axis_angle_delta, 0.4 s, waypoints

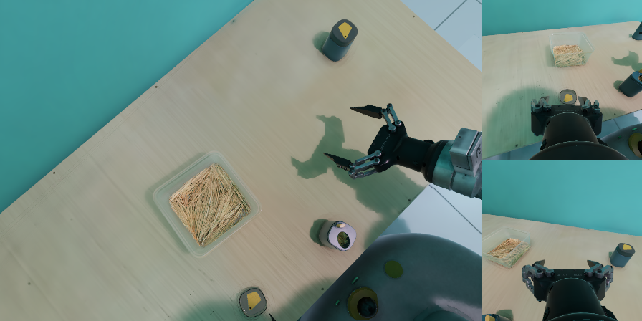R 425 -217 127, 81 11 -58, 14 -99 1, 104. L 308 165 69, 62 -25 -74, -38 -93 -1, 74. Camera 449 38 756, 12 -14 -98, -76 -65 0

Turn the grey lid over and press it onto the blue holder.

left position: -1.5 -0.9 -0.8; rotation: 0.20 0.64 -0.74 2.4; gripper: 7.4
